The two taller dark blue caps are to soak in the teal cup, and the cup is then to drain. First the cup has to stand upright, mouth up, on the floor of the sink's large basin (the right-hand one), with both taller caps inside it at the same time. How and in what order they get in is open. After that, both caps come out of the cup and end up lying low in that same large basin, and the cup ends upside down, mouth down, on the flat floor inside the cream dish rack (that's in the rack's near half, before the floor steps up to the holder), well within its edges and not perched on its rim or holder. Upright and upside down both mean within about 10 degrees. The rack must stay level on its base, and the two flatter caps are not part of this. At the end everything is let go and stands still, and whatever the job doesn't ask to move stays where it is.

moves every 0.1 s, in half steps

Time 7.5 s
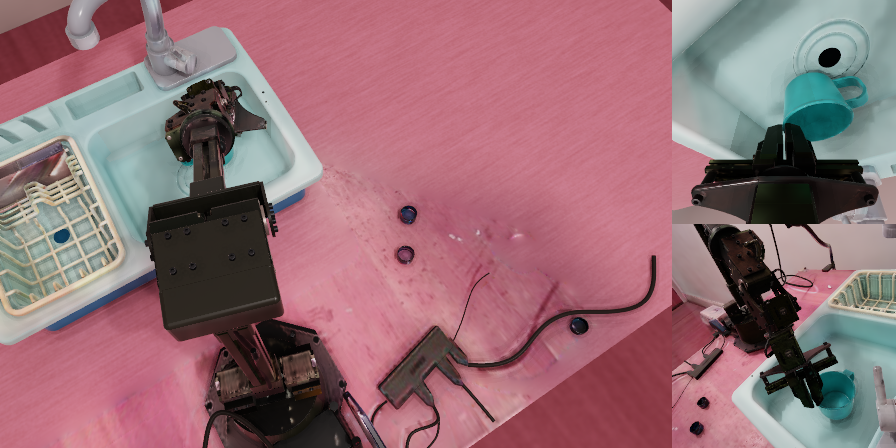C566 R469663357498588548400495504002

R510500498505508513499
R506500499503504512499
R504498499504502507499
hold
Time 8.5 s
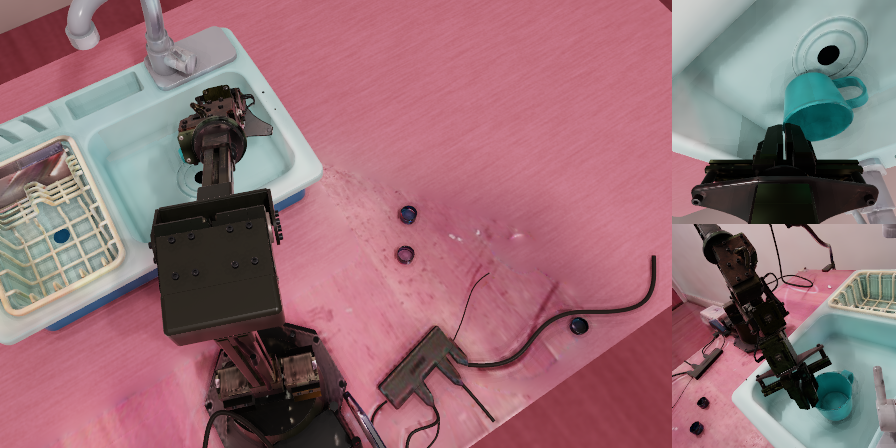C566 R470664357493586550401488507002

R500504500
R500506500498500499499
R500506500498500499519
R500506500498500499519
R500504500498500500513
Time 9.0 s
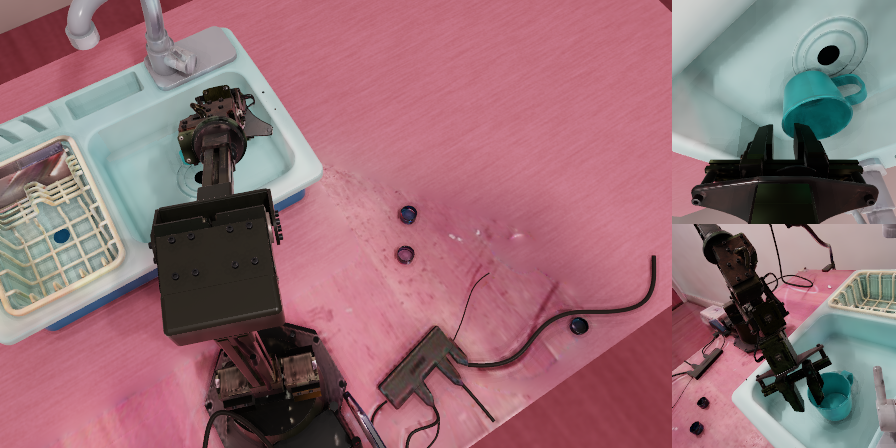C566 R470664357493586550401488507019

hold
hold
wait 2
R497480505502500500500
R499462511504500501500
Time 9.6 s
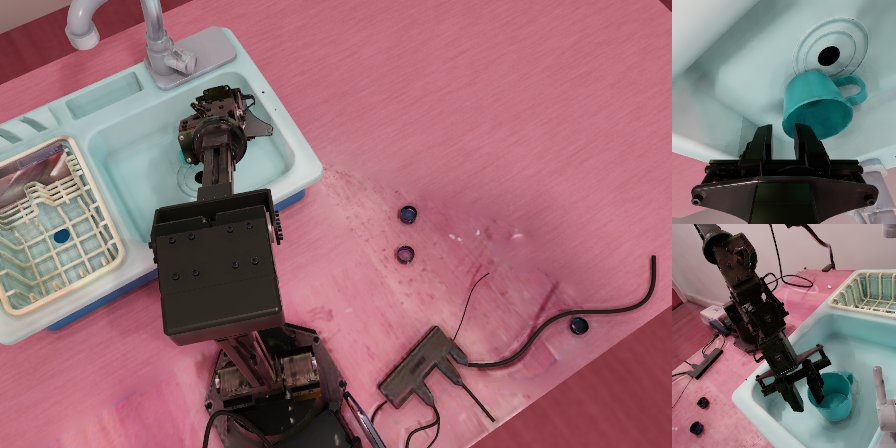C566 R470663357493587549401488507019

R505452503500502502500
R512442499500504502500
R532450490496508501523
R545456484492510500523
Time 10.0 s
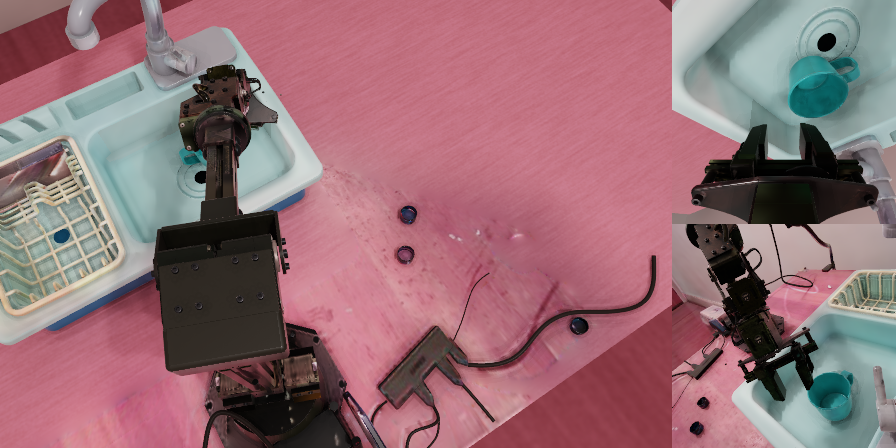C566 R473655355494589546401488510034

R559472479488514501513
R564482477486516503500
R570492476485518504500
R571492478486518502500
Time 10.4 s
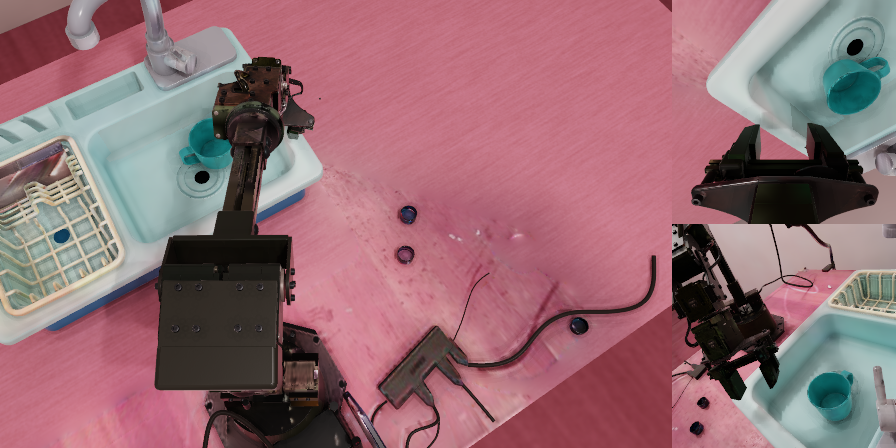C566 R485653351497593536403489521041

R570500476484518502500
R570502474482518503500
R571502471482518503500
R570500474484518502500
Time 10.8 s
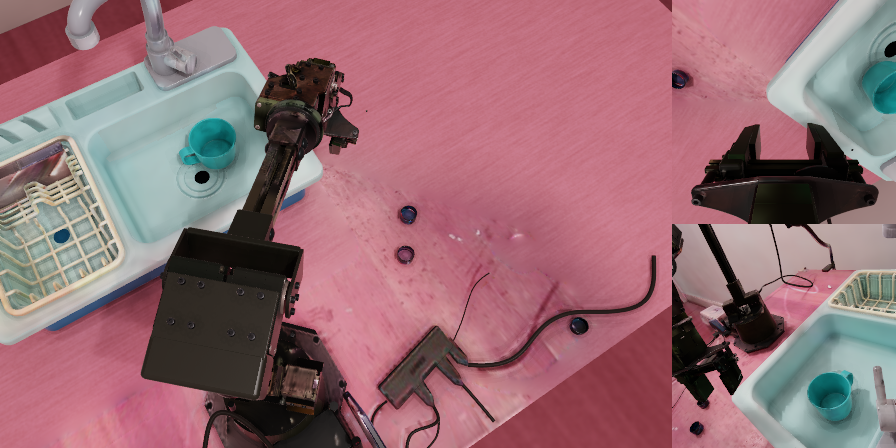C566 R498652345499597526406491532041

R572508473482518501500
R572512473483516498500
R567524470482516501500
R565530471482514501500
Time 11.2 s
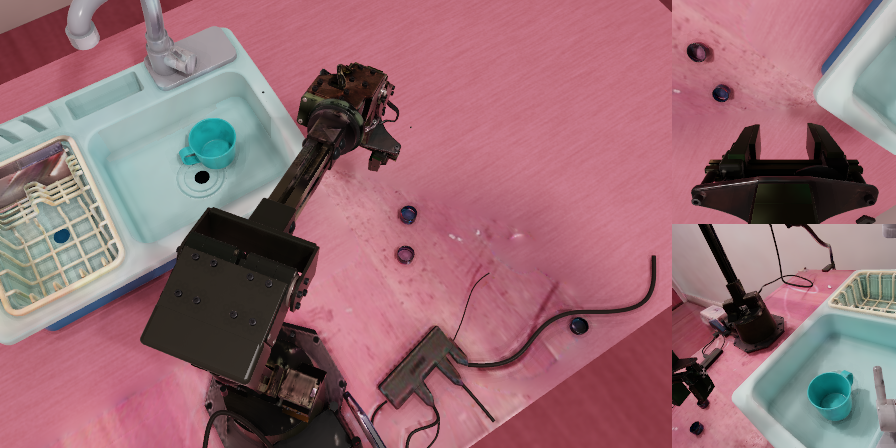C566 R510655341500599516410493542041

R565534473482514503500
R563534471482516503500
R559536474484514500500
R553536480487512499500
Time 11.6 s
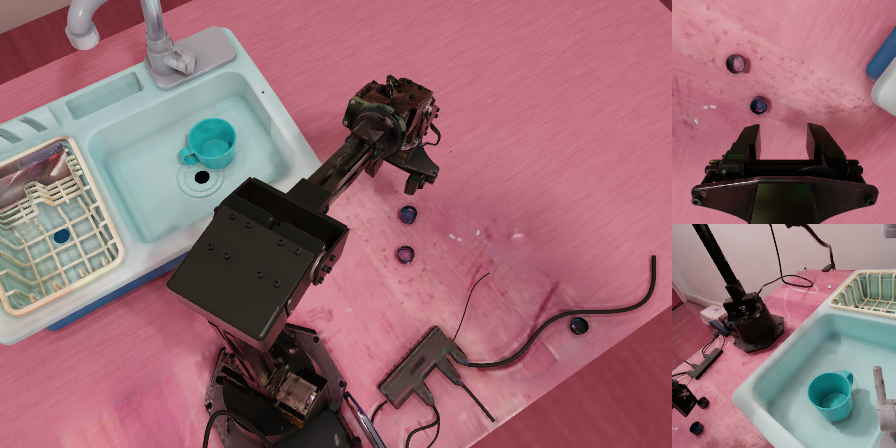C566 R521661336500600506414497551041

R536526489492508500500
R517526487492504502500
R510528489
R506530490496500499500
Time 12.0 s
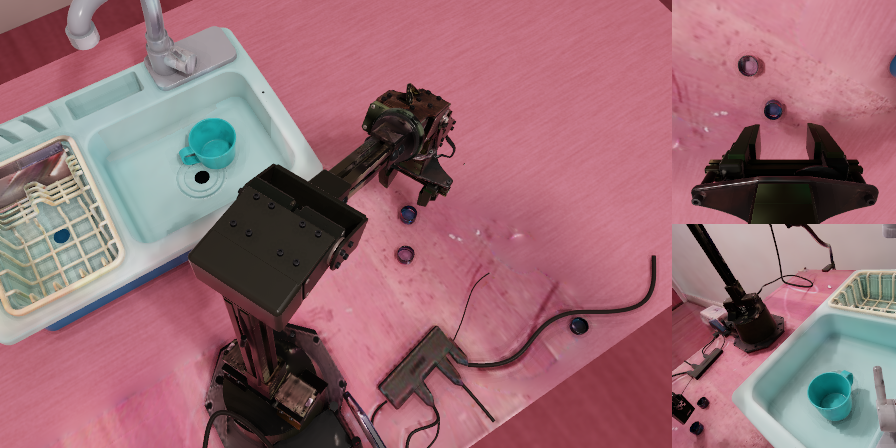C566 R524665335500600503416499554041

R503526489494500500500
R501522489494500501500
R502518493
R503518495
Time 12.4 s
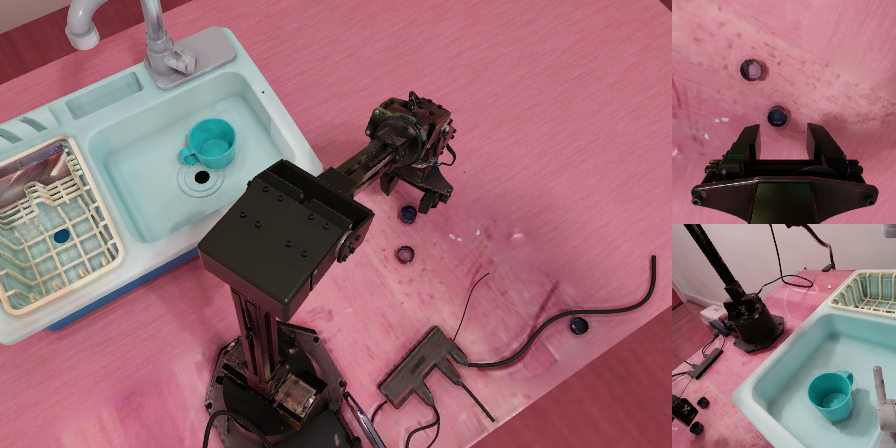C566 R525668334500600501416499554041

R501520496
R501520496
R501514496
R501508496
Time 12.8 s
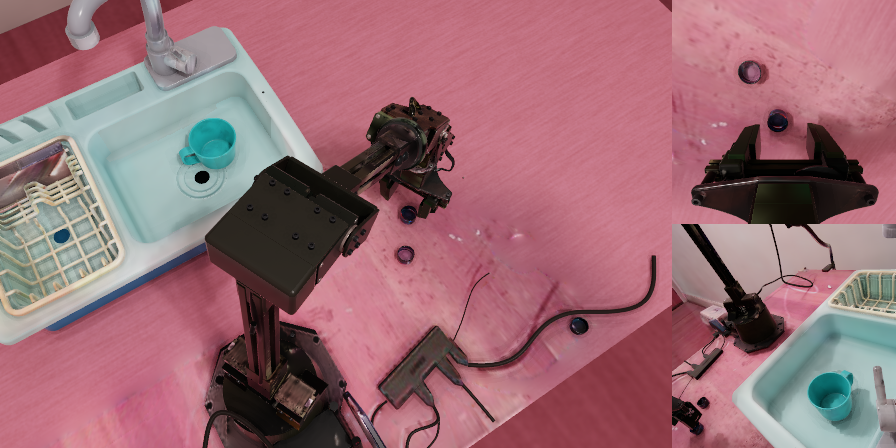C566 R525671334500600501416499555041

R501504498
R500504498
R500504498
hold
hold
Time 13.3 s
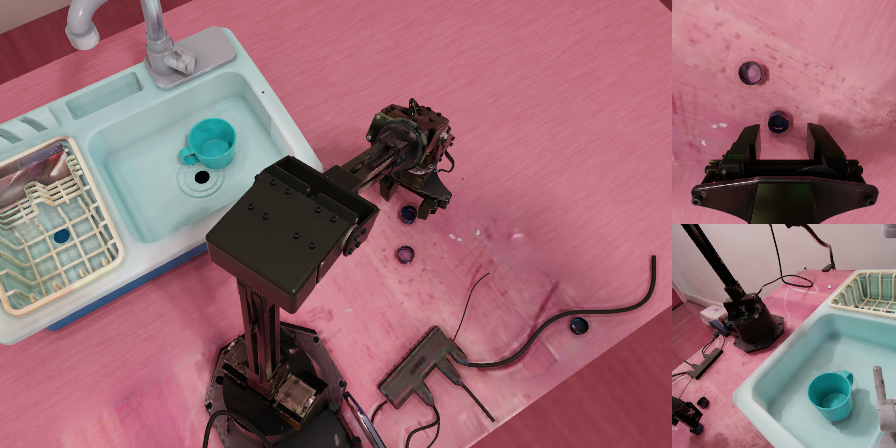C566 R525671334500600500416500554041

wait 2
R500508500
R500514500
R498524499
R500528498
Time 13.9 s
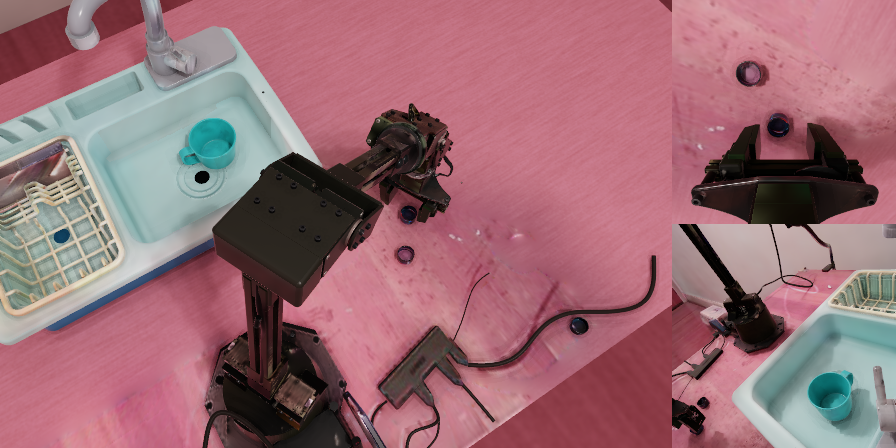C566 R525675334500600501416500554041

R500530498
R500528498
R498520499
R500514498
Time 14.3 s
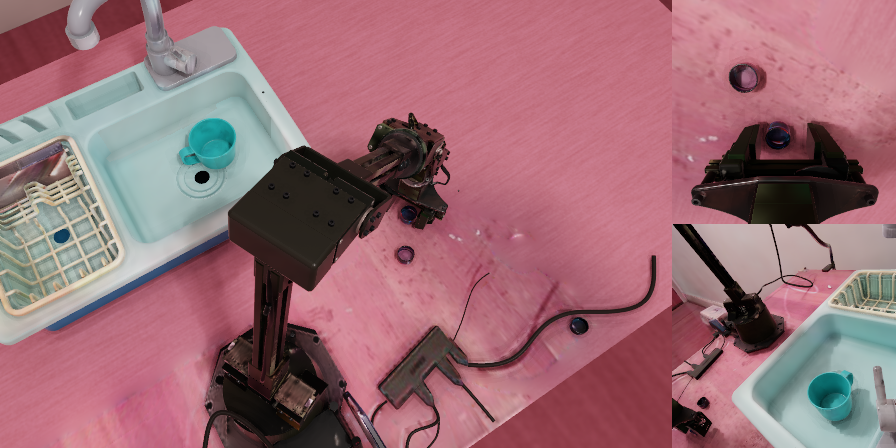C566 R525679334500600500416500554041

R500506498498500500467
R500502500498500500467
R500500500500500500480
R500500500500500500489
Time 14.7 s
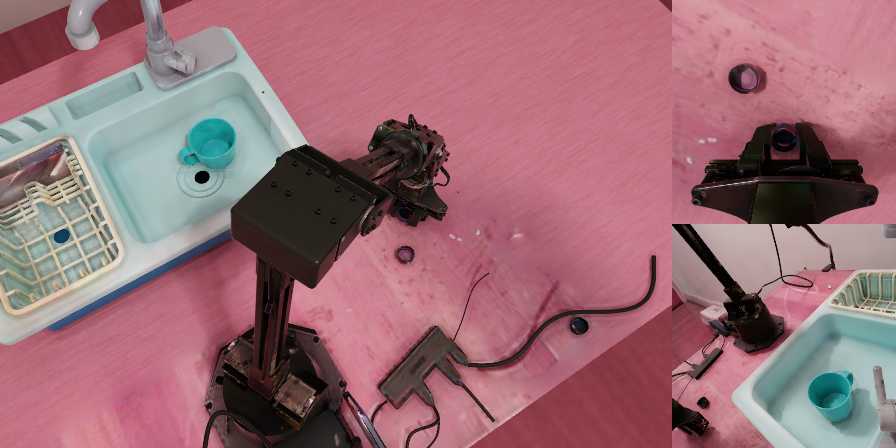C566 R525680334500600500416500554021

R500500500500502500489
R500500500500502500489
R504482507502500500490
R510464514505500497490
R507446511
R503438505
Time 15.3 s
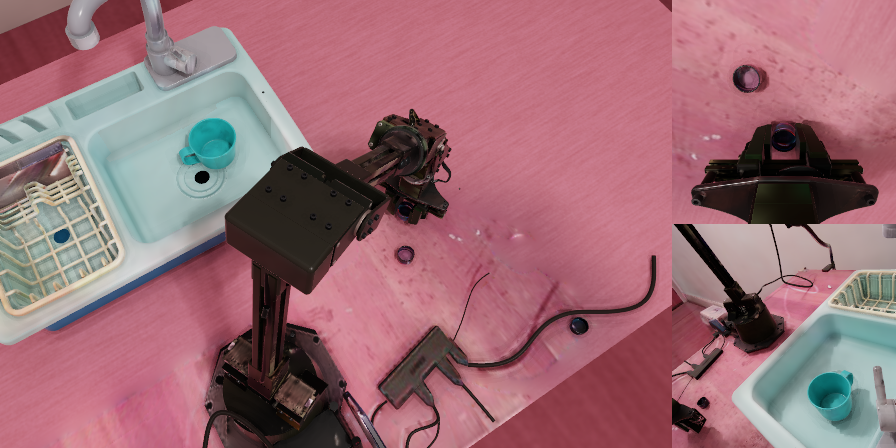C566 R525676334499600499416500554021

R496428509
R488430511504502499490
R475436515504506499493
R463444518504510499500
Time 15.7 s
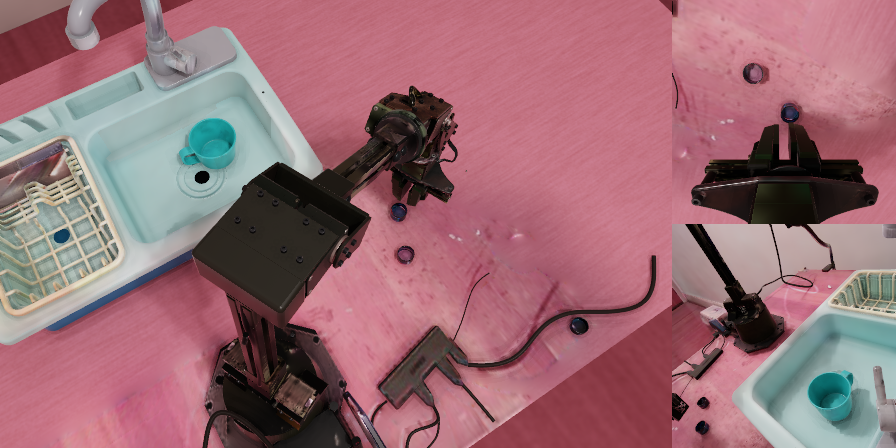C566 R524665334499600499419500559008

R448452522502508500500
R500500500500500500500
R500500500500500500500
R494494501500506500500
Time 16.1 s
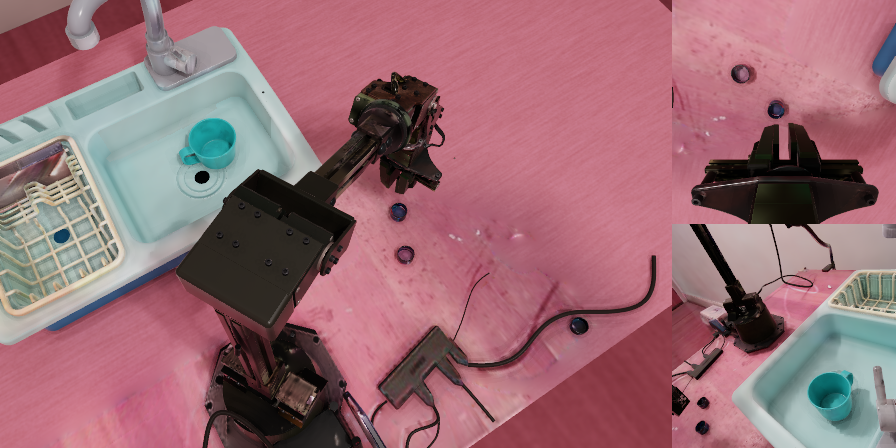C566 R521661336500600500420500560008

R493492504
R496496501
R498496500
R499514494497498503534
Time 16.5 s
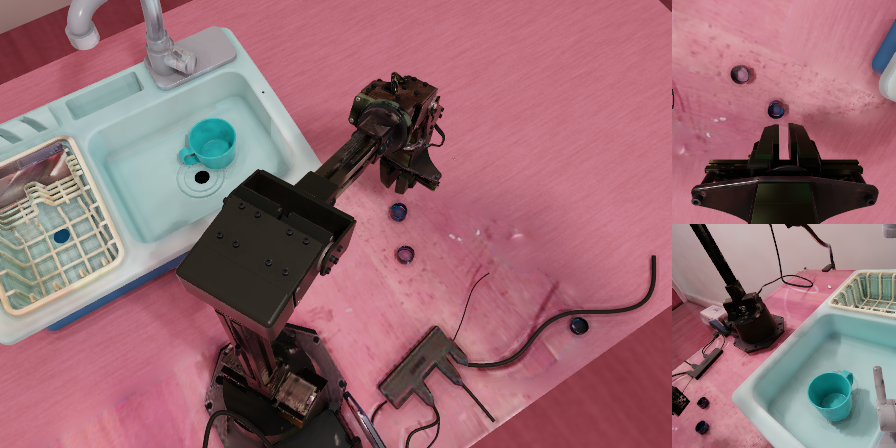C566 R521661336500600500420500561014

R499528490497496503534
R502524491499498502521
R499526494499496502500
R502524500500494502500
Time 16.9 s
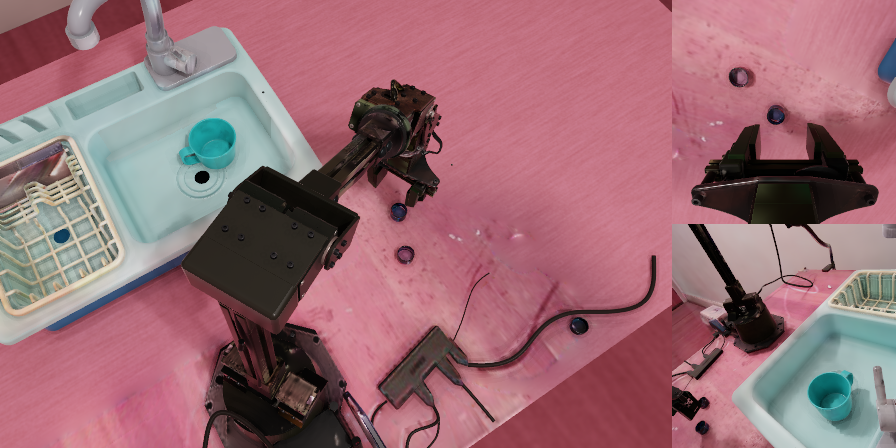C566 R521665335500600499418500558041

R502524500
R502522500500498502500
R502518500
R500516498500496502500
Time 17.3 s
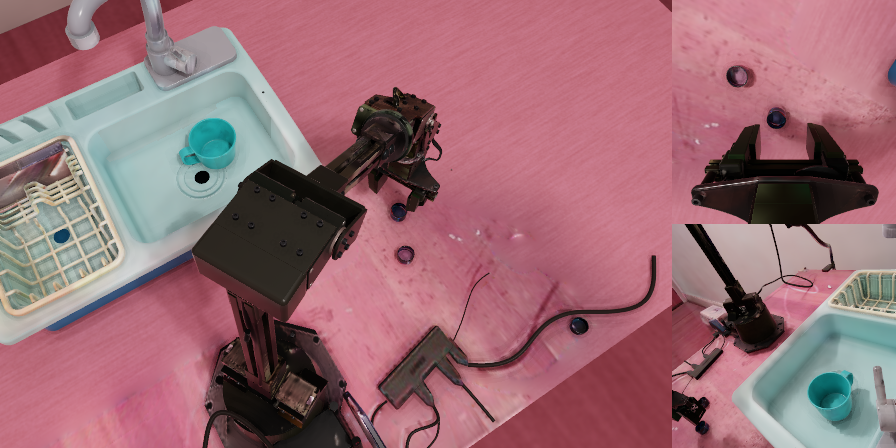C566 R521668335500600499417500555041

R501518498
R501518498
R500512500
R500506498
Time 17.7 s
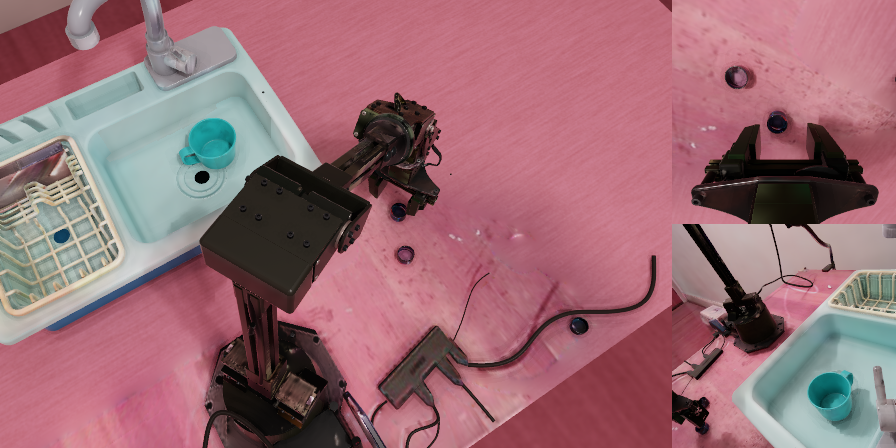C566 R521671335500600499416500554041

hold
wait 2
R500508500
R500516498
R500526498
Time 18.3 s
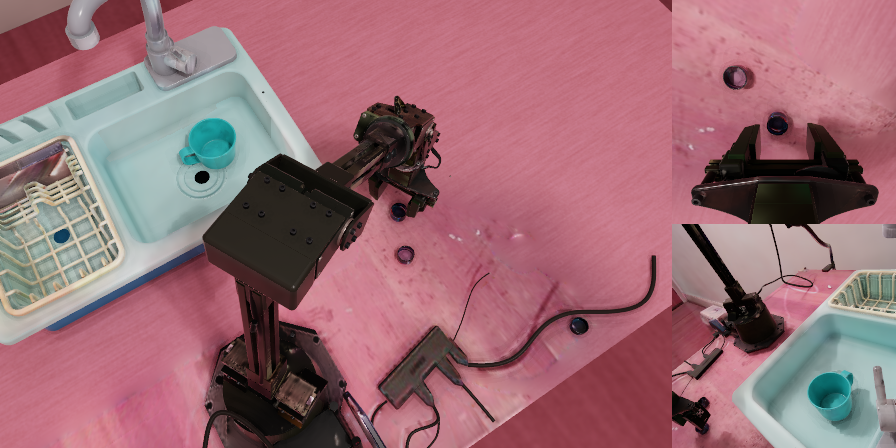C566 R522673335500600500416500554041

R500530498500498500500
R500530498
R500528498
R500520498
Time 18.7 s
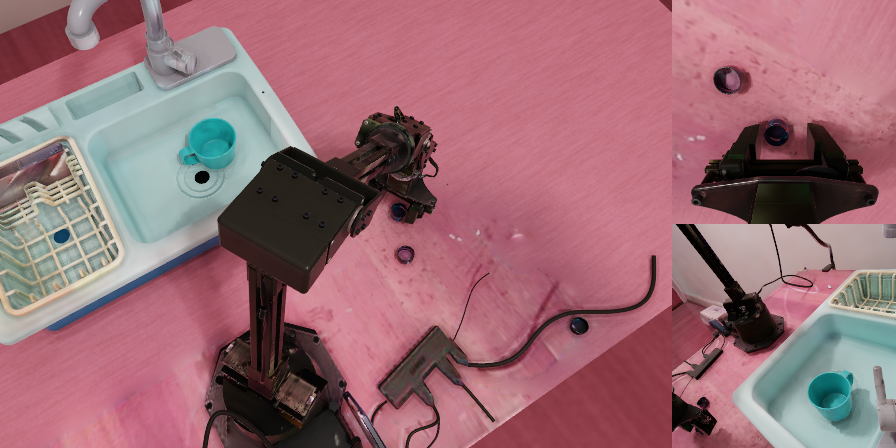C566 R522678335500600500416500554041

R499514496
R500506500500500502468
R500504500500500500468
R500502498500500500480
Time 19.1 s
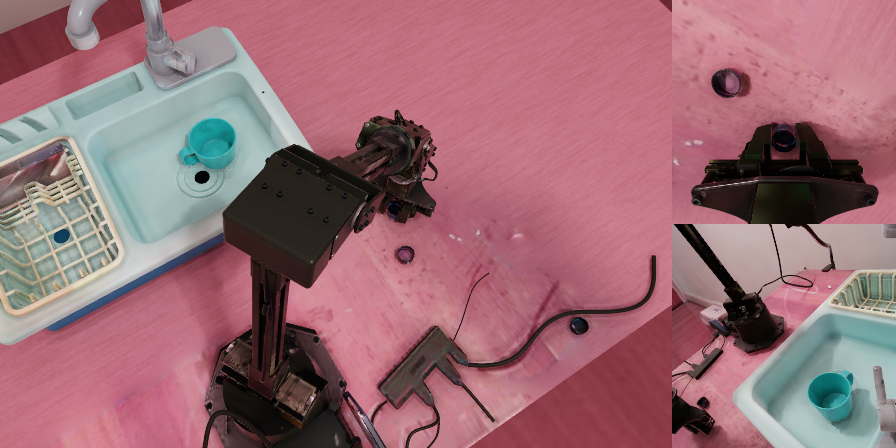C566 R522680335500600499415500553021

R500500500500500500489
R500500500500500502489
R498500500500500502489
R504482507502502500490
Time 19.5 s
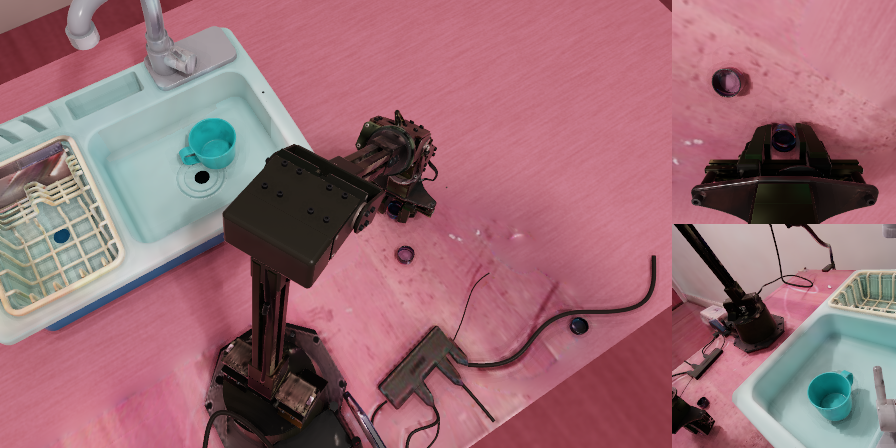C566 R522680335500600499415500552021

R507464513505502497490
R507446511
R504434507
R496426509
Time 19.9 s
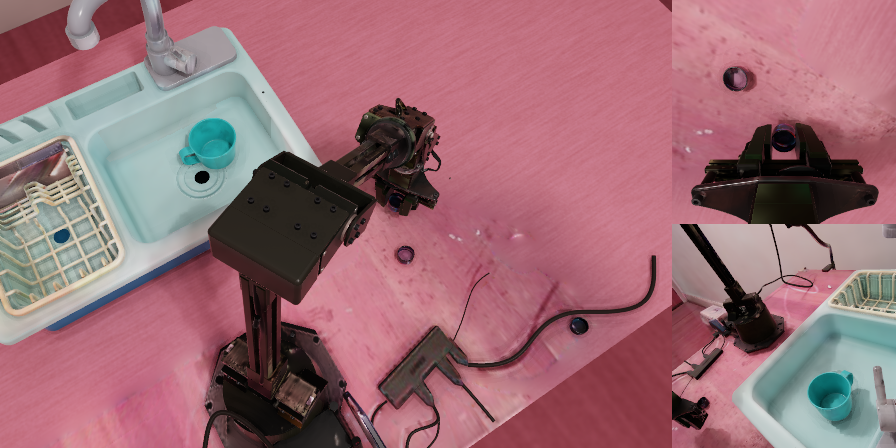C566 R522672335499600498415500553021

R488426511504504499490
R472434513504506499490
R460440521504508499490
R444450523502508500490
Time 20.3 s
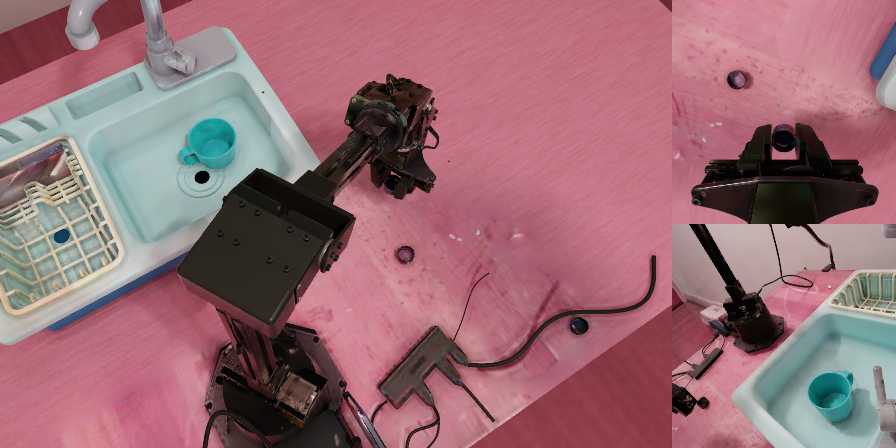C566 R518661336499600499421500561021

R437452527504508499490
R432456526502506500490
R430458526502506500490
R428468527502508500490
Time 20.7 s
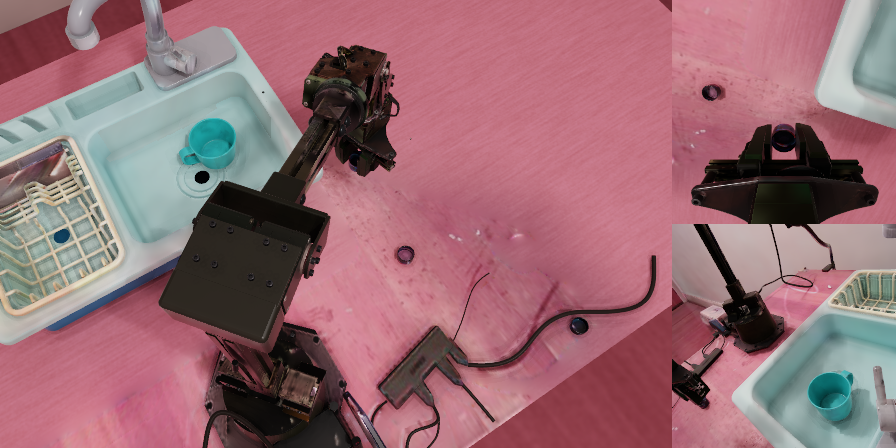C566 R507655340500600499427501569021

R426476525502508501490
R424488524500508502490
R420498525498508500490
R420498525498508500490
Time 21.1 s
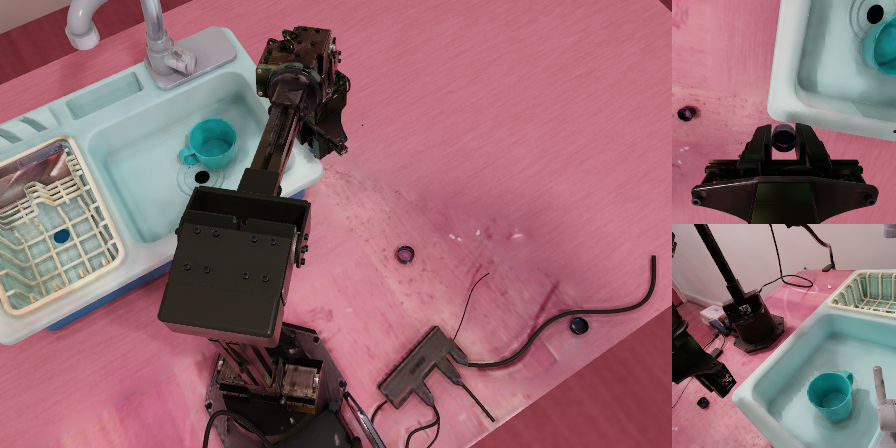C566 R494652345500600500436500576021

R419496523500506500490
R419498521500508500490
R421498520498510500490
R421498520498508500490
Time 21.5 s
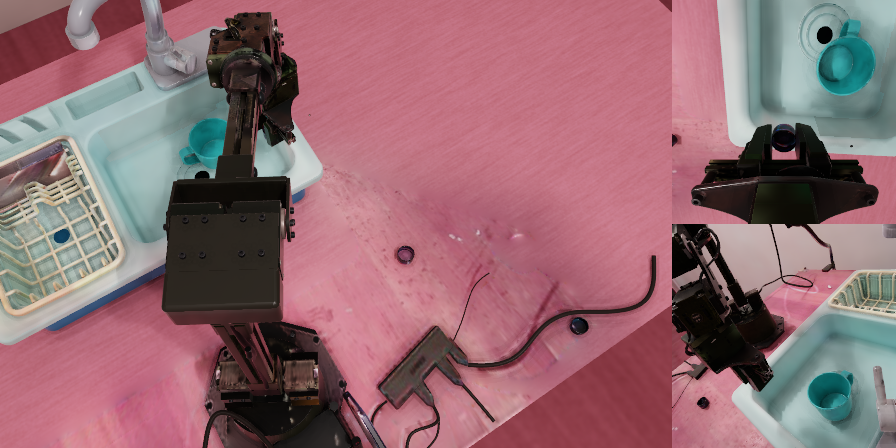C566 R481652349500600500444500583021

R421498520498508500490
R423502520500508500490
R431508520500506502490
R448508513500502502490
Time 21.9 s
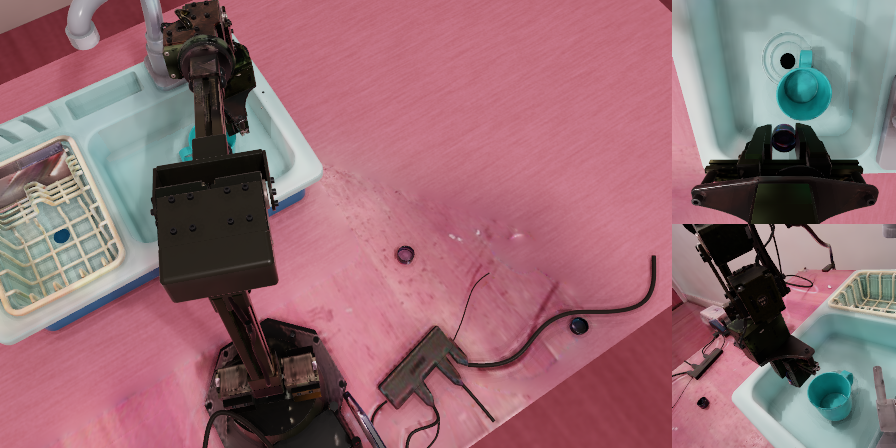C566 R469653353500600500451500587021

R459512509500502500490
R465514507500502500490
R467516508500502502490
R471512507
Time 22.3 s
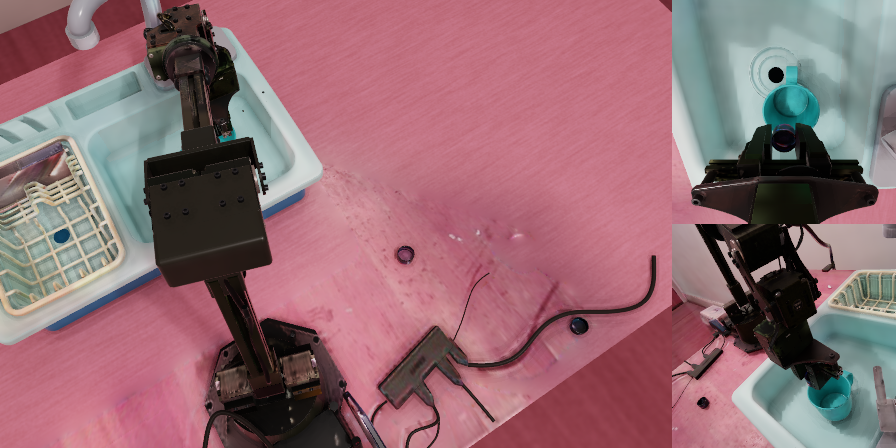C566 R465656354500600499454501589021

R479506505
R484506500500500500490
R487508497
R486510495498500500490
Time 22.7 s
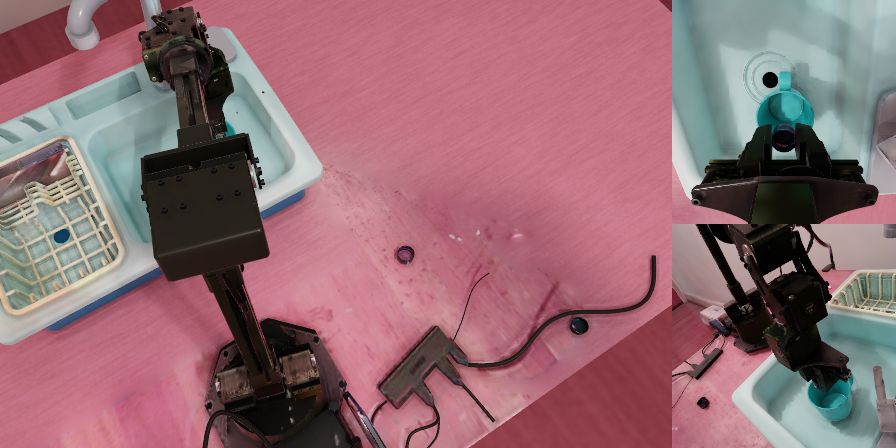C566 R463657355500600500455500589021

R488512495
R490514494496498499490
R489506497
R491504496
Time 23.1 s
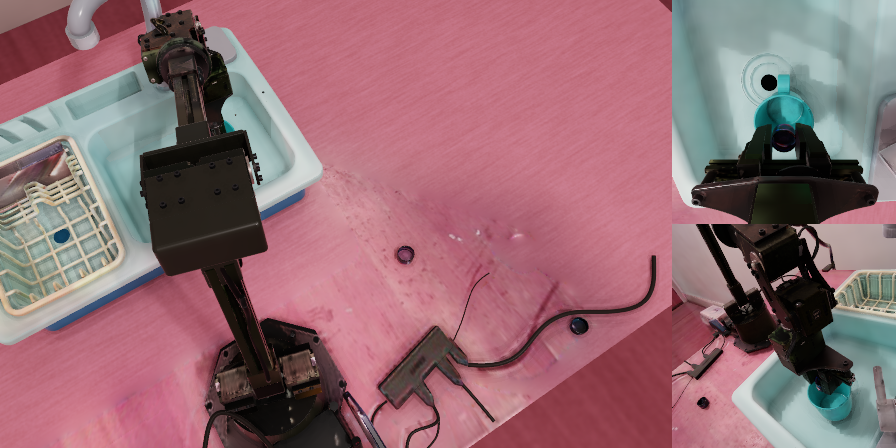C566 R462659355500600499455501589021

R491500496
R493500498
R491498498
R491500498
R495500497
R496500499
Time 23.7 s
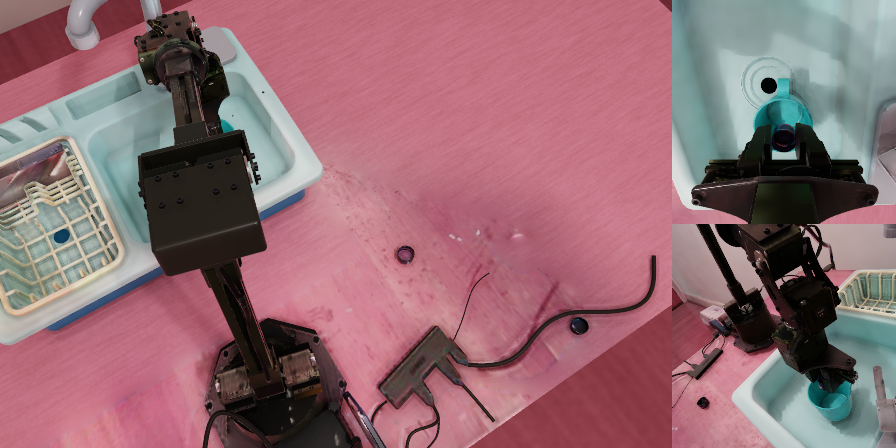C566 R461659355501600499454501589021

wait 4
R500508498
R499514496
R499524496
R500532498
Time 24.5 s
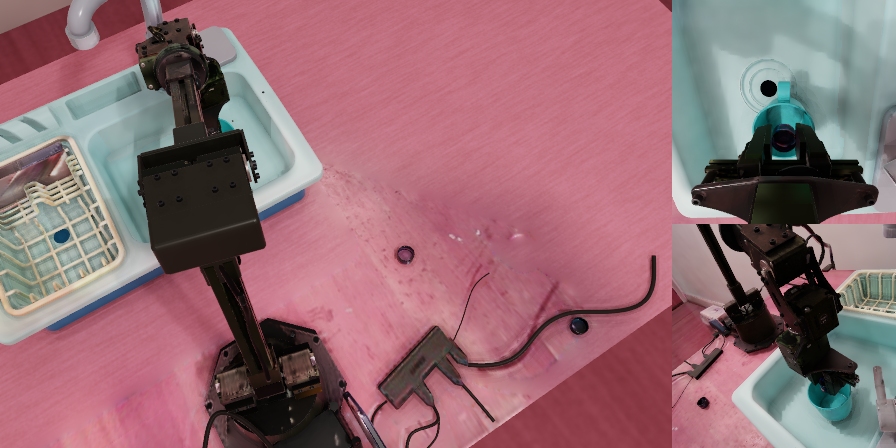C566 R461662354500600499454501589021

R500532498
R500530498
R500522498
R500516498
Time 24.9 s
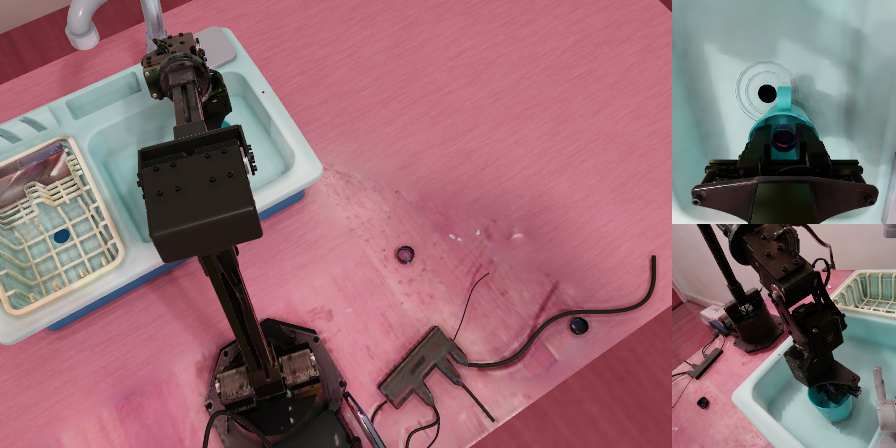C566 R461667354501600498454502589021

R500508498500502500514
R500502498500500500508
hold
hold
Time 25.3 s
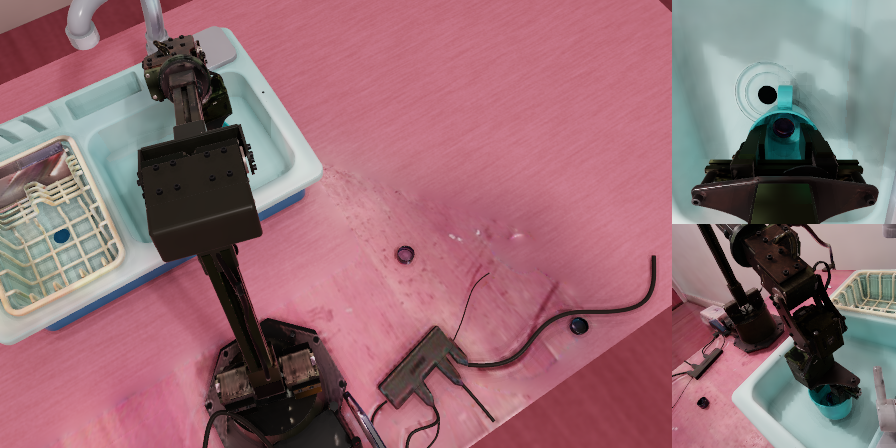C566 R461667354501600498455502589028

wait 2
R498482507502500501500
R497462511505500503500
R502444510
R512436505
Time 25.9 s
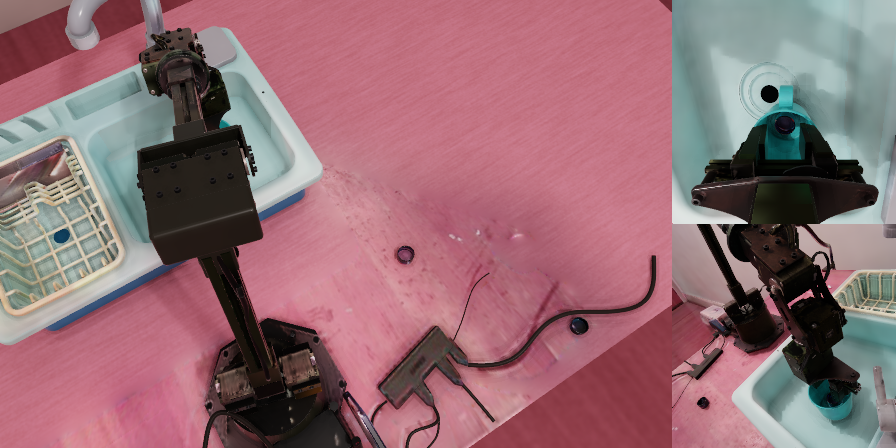C566 R461663354500600497455503589028

R525440492502496500500
R537452476500496498500
R550464471500494498514
R562470469500492500514
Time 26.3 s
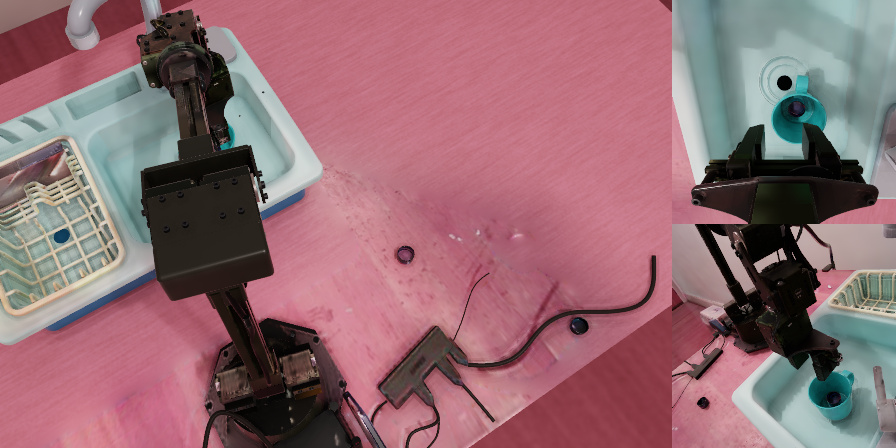C566 R465655350500600498448502585037

R571482469502494500508
R573490471504494499500
R574494468501494498500
R574492468502494500500
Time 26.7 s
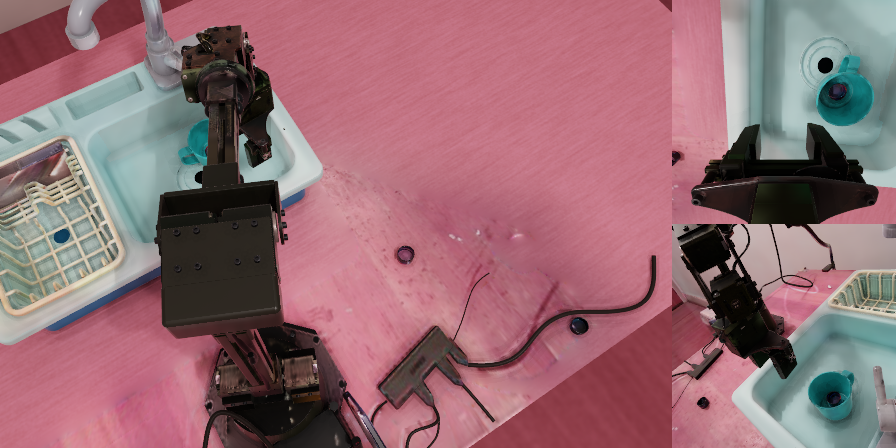C566 R477654343500600496441503580041

R574494468504494499500
R574494466504496499500
R574494466503496497500
R574494466503494497500
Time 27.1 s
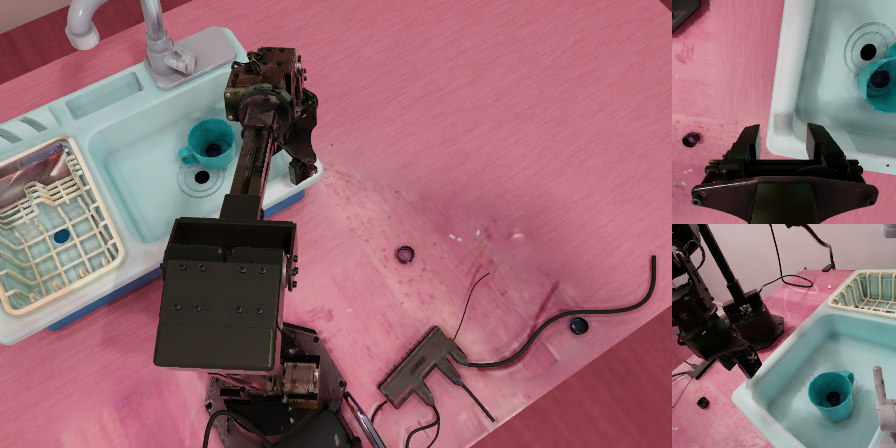C566 R489653337499600497434501575041

R572500465502494500500
R573504465502496500500
R571510463501498498500
R571516463501498498500
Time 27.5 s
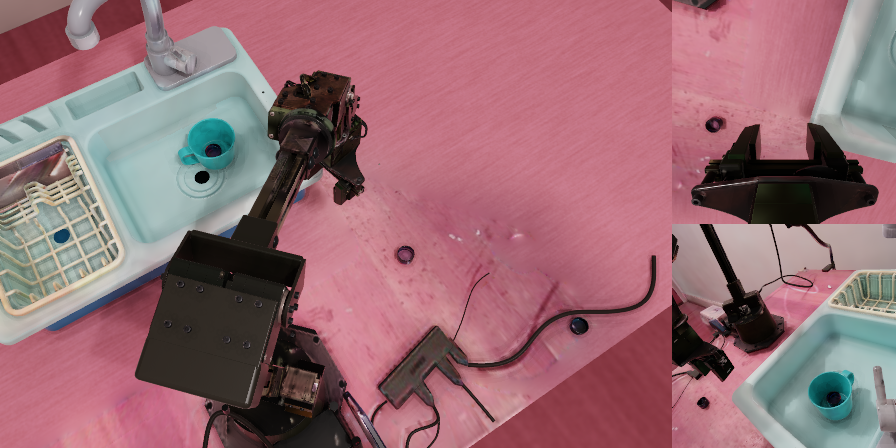C566 R501655331499600499428500570041

R567522464500496500500
R567528462496496501500
R567528462498496500500
R567528462500498500500
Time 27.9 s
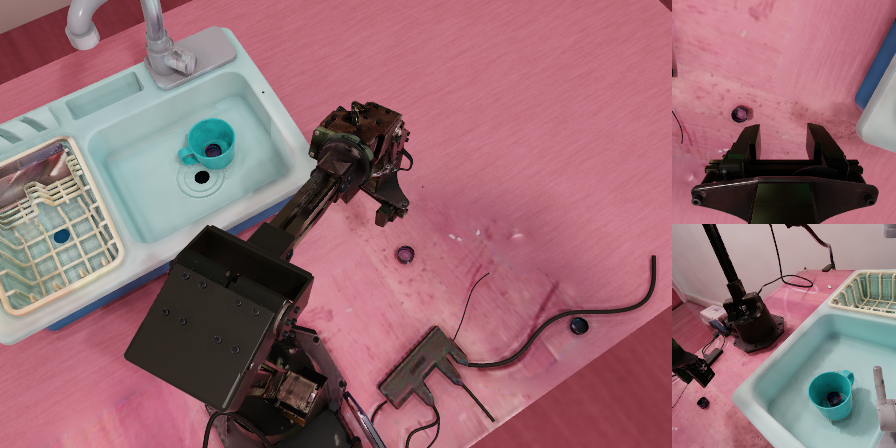C566 R513659326500600500423499564041

R558530462498500500500
R552528468498500500500
R539522474
R526522481500502500500
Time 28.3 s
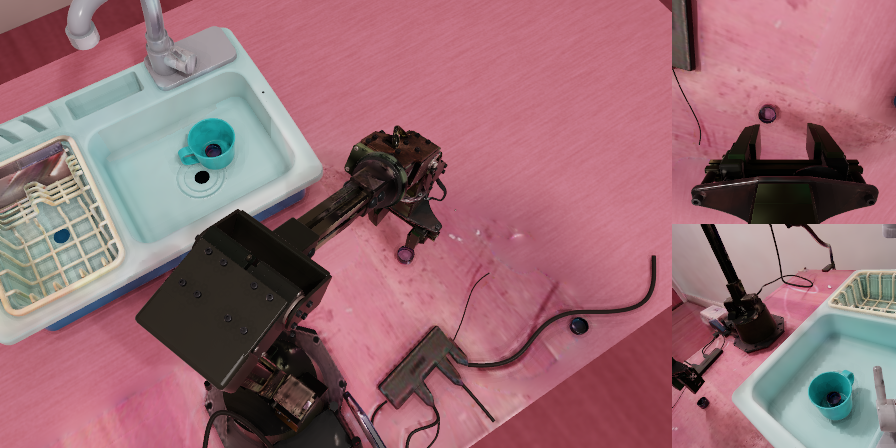C566 R521664321500600500421499562041

R517524487
R513524488
R510520491
R510516491
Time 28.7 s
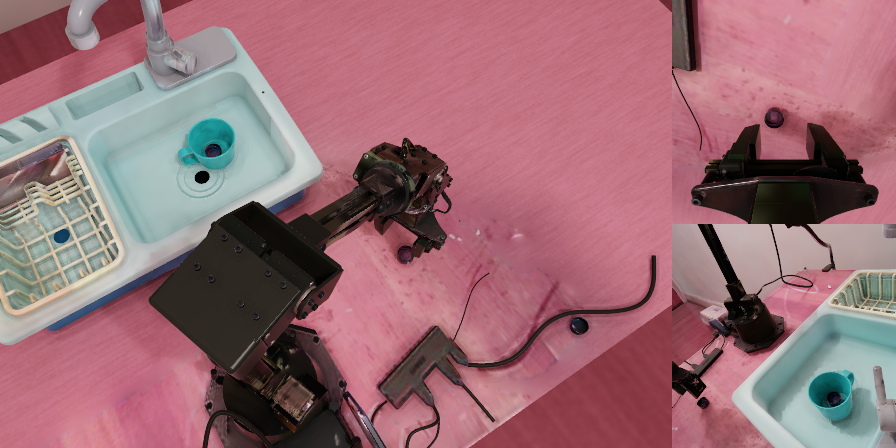C566 R522668320500600501421499562041

R509514494
R506516492
R505516495
R505512495
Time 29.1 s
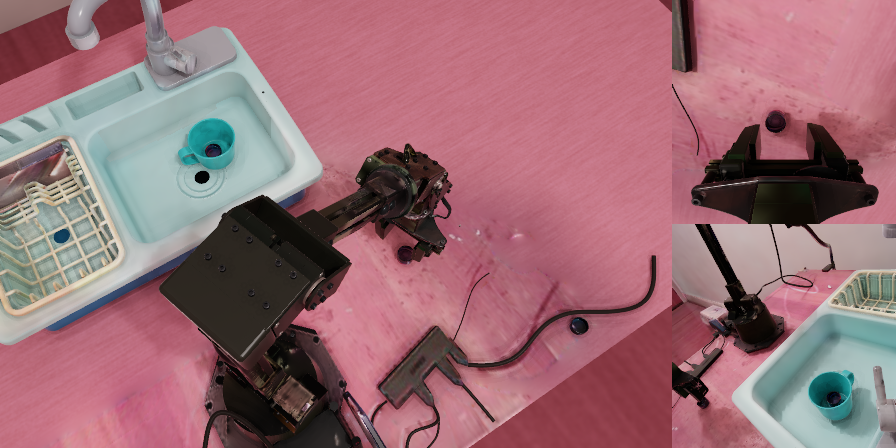C566 R523671320500600500421499562041

R505506495
R505502495
R505500495
R505500495
R505502497
R503500497
